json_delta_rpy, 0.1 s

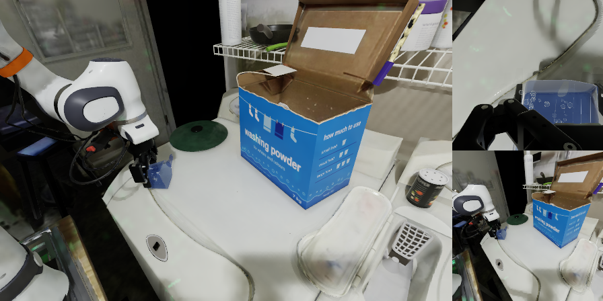R 356 86 16, 0 0 -100, 70 71 0, 76. Camera 200 -465 454, 53 63 -57, 73 -68 -7

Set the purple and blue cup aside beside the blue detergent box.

{"arm": {"position": {"x": -0.3, "y": 0.5, "z": -0.2}, "grip": 0.42}}
